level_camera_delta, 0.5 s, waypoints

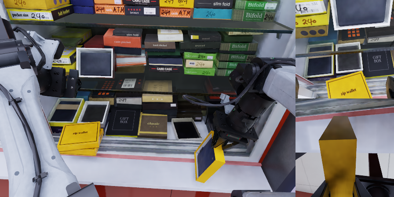R 207 389 361, -24 96 10, 96 26 -12, 26. L -231 246 442, 6 53 85, 99 4 -9, 98. Camera 538, 1 55 83, 100 -2 0

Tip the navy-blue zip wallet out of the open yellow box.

R498517498487496452497 L500500500
